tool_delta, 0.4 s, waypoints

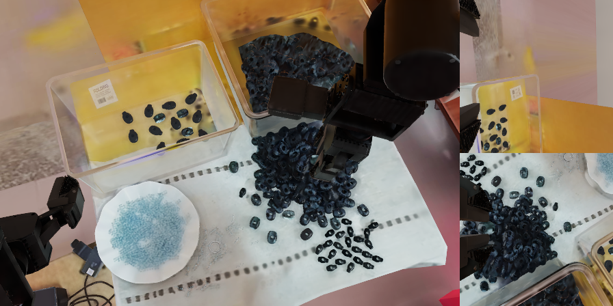R 151 741 295, -13 99 7, 21 -4 98, 17. L -287 639 218, -19 58 79, 97 1 23, 82. Camera 879, 0 92 38, 100 0 0

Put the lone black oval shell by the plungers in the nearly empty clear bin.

R664530478502513555483
